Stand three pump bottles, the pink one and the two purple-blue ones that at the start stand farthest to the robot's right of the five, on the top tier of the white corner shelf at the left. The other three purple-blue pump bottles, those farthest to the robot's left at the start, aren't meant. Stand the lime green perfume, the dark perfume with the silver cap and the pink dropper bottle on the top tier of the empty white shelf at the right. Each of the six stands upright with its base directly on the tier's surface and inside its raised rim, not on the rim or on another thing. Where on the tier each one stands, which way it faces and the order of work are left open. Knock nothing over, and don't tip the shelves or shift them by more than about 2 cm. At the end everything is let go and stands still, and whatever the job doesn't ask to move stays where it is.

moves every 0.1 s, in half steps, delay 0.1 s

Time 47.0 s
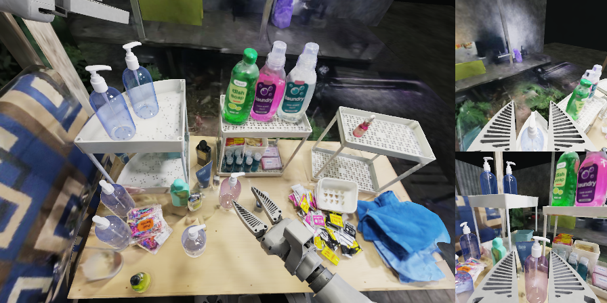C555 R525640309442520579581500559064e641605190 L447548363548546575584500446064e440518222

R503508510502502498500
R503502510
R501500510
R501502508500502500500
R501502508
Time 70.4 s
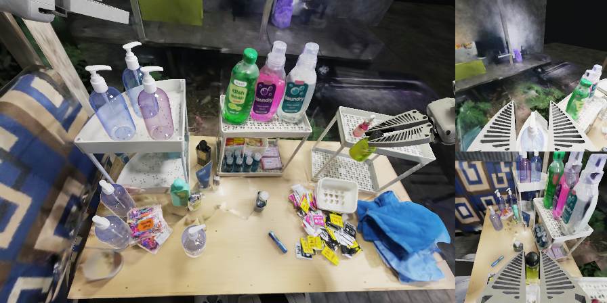C555 R601594332429569512517500599026e682548242 L447548363548546575584500446064e440518222

R564490537500514500490
R564490537500514500490
R564492539500514500490
R564496543500514498490
R560498543500514498490
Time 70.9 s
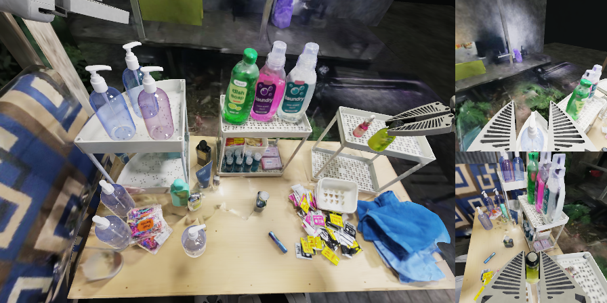C555 R618591342431569521529500596026e683547241 L447548363548546575584500446064e440518222

R556502542500514500490
R556510542500516500490
R554512542500516500490
R553522544500514500490e484518518
R549530544500514500490e482520520
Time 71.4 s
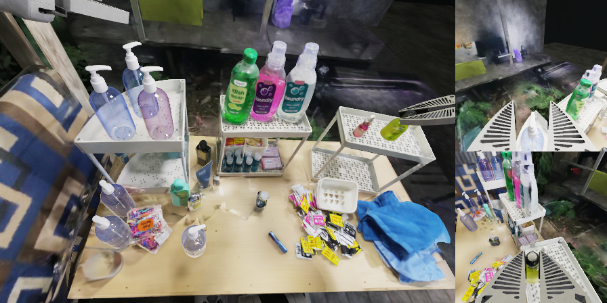C555 R632592353434569531542499591026e681548244 L447548363548546575584500446064e440518222

R539540533498512500490
R526530521498508500490
R513534512
R509538509498502500490
R507540507498504498490
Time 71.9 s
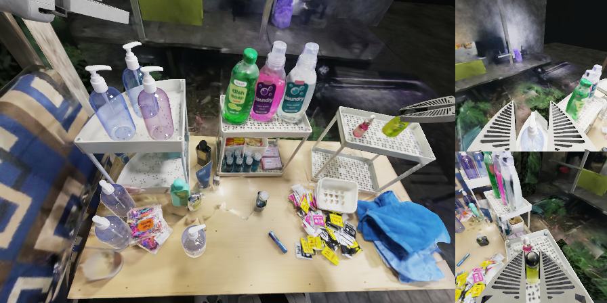C555 R640597360436568536549499587026e678551247 L447548363548546575584500446064e440518222

R506536505
R504530500
R504526500
R504524498
R502522498498502500490
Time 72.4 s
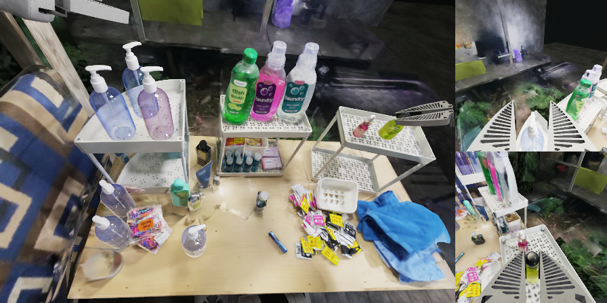C555 R642602362437569537550499586026e677553248 L447548363548546575584500446064e440518222

R502522498e505498494
R500520498
R506506505
R504504504
R500506500
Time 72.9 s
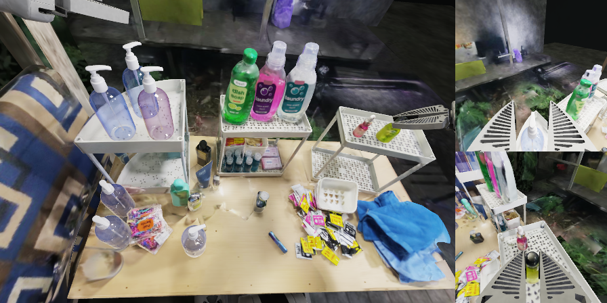C555 R643606362438569537551500586026e677553248 L447548363548546575584500446064e440518222

R498504498
R498504498
R498506498
R498506498
R498504498
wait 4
R500506500
R500510500
R500510500
R502508500
R500510500
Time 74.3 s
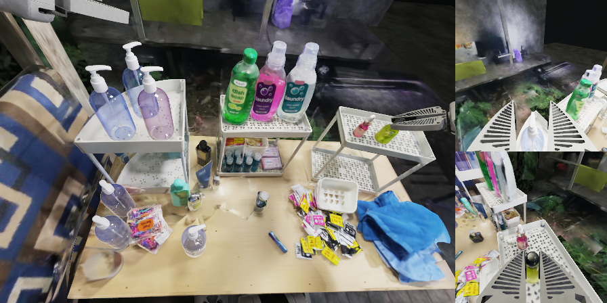C555 R643608362438569537551499586026e677553248 L447548363548546575584500446064e440518222

R500510500
R500510500
R500500500
hold
hold
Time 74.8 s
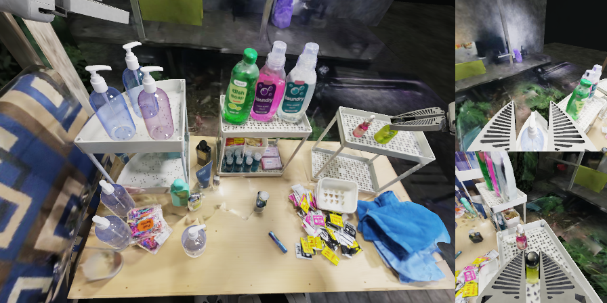C555 R642608362438569537551499586026e677554248 L447548363548546575584500446064e440518222

R502498500
R502496500
hold
hold
hold
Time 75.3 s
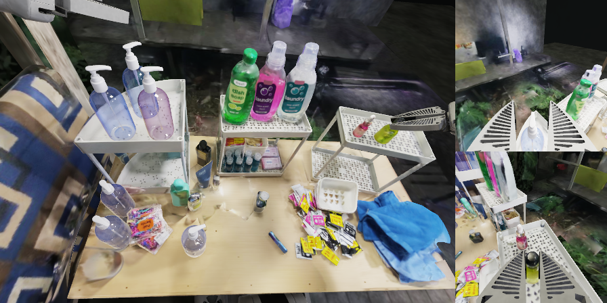C555 R642608362438569537551500586026e677553248 L447548363548546575584500446064e440518222

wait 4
R502498498500500500538
R502498498500500500538
R513486493500500500532
R524474487500500500507
R533448478
R536426470
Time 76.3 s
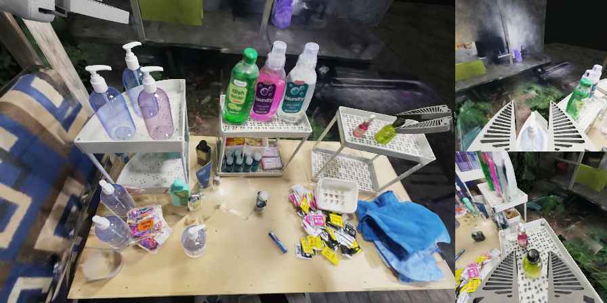C555 R646603359438569536551500586062e678551246 L447548363548546575584500446064e440518222

R497428475500502496500
R456440483499502494500
R434466482497500494500
R433486484497498494500
R434502480497496494500
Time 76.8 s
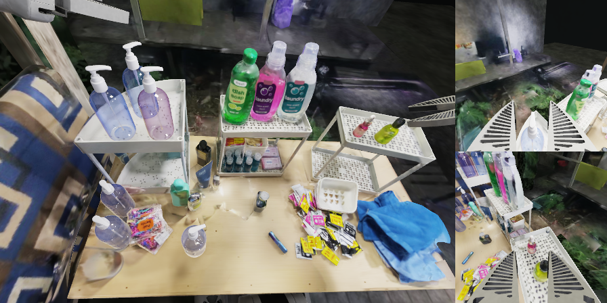C555 R637593354441573535551500586062e682546242 L447548363548546575584500446064e440518222

R432508480497494494500
R432516476497494494507
R434520477499492494507
R434528475497492494500
R435534473496492496500
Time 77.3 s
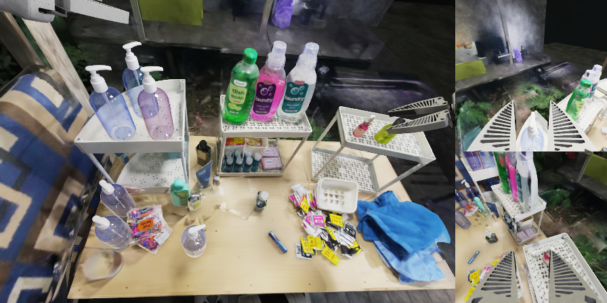C555 R621597349444577530546499589067e681547244 L447548363548546575584500446064e440518222

R437538471496492496500
R439540469495492493500e485528512
R439540467495492493500e480532516
R436546465494490495500
R439546467496490496500
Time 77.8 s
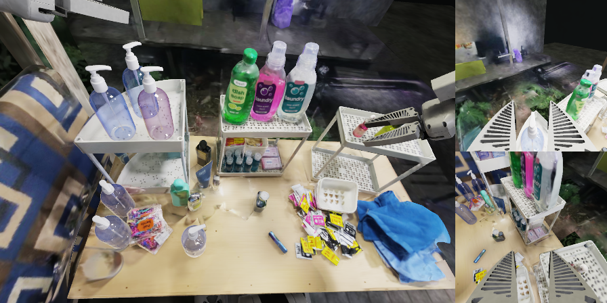C555 R608604343446581525541499591067e678551246 L447548363548546575584500446064e440518222

R441542469497492494500
R443544469497492494500
R443542469497492494500
R443542471499492494500
R441542469499492494500
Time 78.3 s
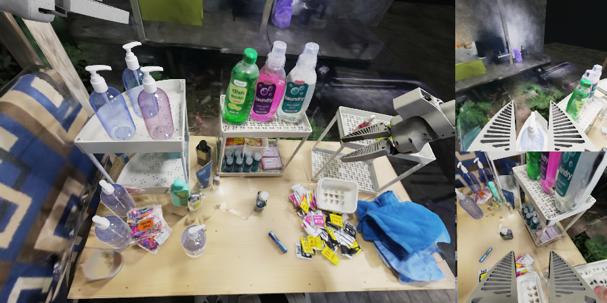C555 R593615336450584519534499594067e673557250 L447548363548546575584500446064e440518222

R443544469497492494500
R443544469496492496500
R443538471498492496500
R445540472499492494500
R445544470498494496500
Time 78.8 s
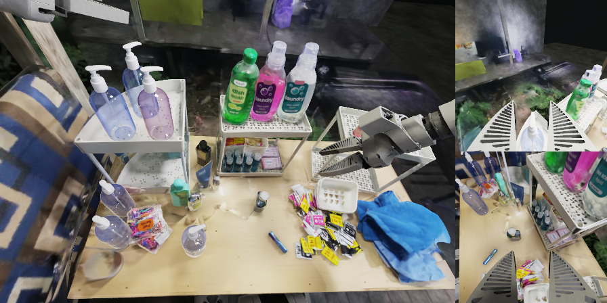C555 R581625329453587514529500596067e667562254 L447548363548546575584500446064e440518222

R443540471498494496500
R445546468498494496500
R443544469498494496500
R447548468498496496500
R447548470498496496500
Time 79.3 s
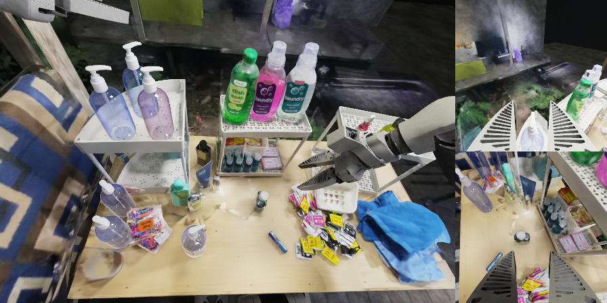C555 R568636323456589512524499597067e659568257 L447548363548546575584500446064e440518222

R468532480
R472528485
R475536489
R472538483
R483524488e491500505
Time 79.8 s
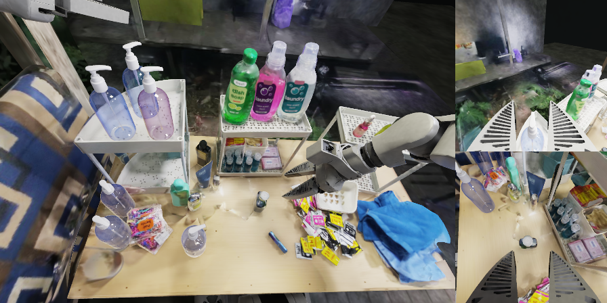C555 R559644319457590511523499597067e653573258 L447548363548546575584500446064e440518222

R489522493e493496507
R489514505500500498500
R488516501
R488512503
R494512503
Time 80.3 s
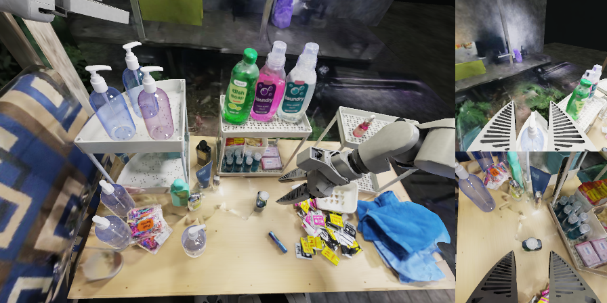C555 R556649317458590510523500597067e650574258 L447548363548546575584500446064e440518222

R492512499
R492512499
R492514497e504494504
R494512497e506492505
R497502506
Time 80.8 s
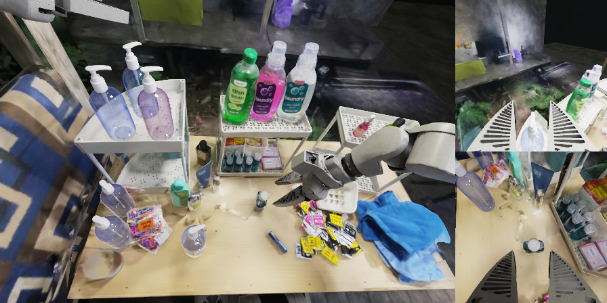C555 R554652317458590509523500597067e649575259 L447548363548546575584500446064e440518222

R500500504
hold
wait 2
R490522503
R479544508
R473554507
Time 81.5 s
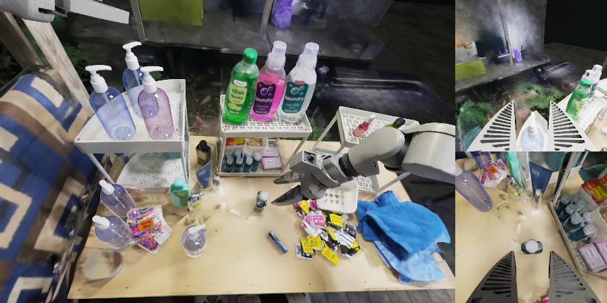C555 R552656319458590510523500597067e647575259 L447548363548546575584500446064e440518222

R472554503
R476546501
R480540502
R484532500
R486528498
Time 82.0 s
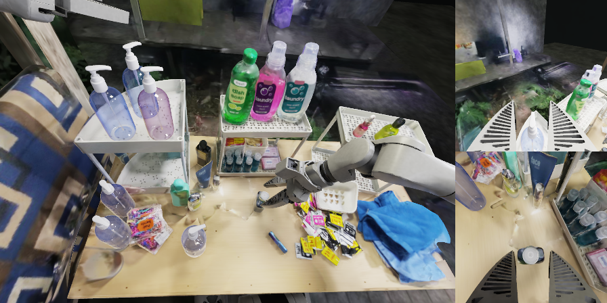C555 R547666320458590510523500597067e642579258 L447548363548546575584500446064e440518222

R490520499
R494514499
R496508500500502500460
R498506498500502500460
R500502496500500500460
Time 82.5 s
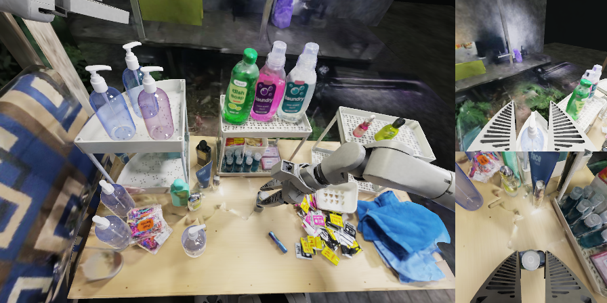C555 R546669320458590510523500597033e640580258 L447548363548546575584500446064e440518222

R500502496500500500468
R500502496500500500469
R502502498500500500470
R502502498500500500470
R510486501
R518468504
